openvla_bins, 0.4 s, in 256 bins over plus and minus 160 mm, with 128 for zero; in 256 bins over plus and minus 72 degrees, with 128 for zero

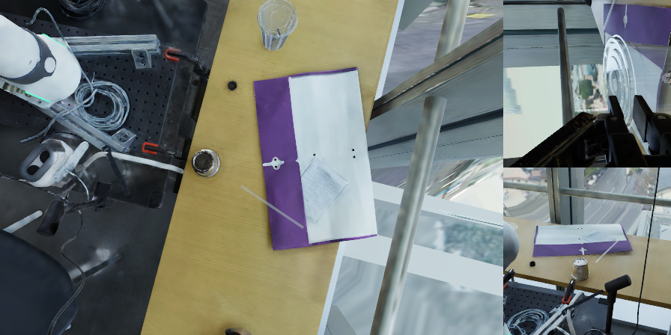R 52 -425 755, 15 99 9, -2 -8 100, 17. Camera 867, 0 -4 -100

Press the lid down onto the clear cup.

130 137 106 164 123 128 144
